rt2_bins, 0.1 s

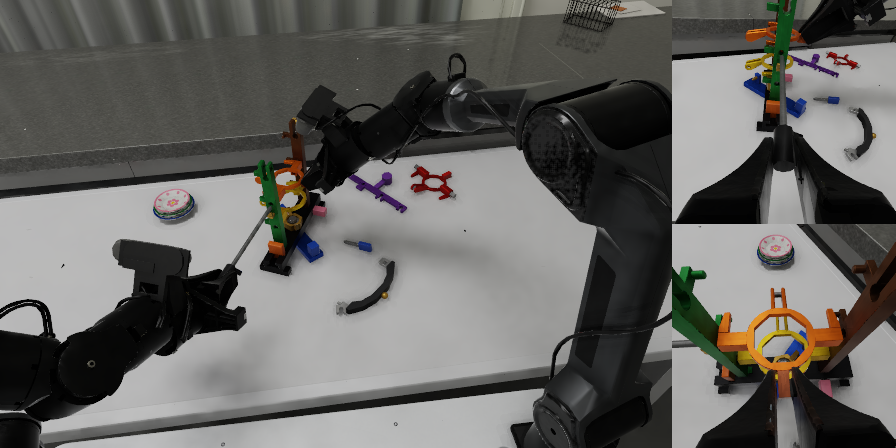R 388 -27 141, 26 65 -72, 92 -40 -2, 8. L 210 97 130, 82 -42 -39, -40 -91 12, 15. Camera -172 -31 582, 72 -4 -70, -9 -99 -4

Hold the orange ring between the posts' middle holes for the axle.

0 128 128 128 128 128 128 255 128 128 128 128 128 128 255
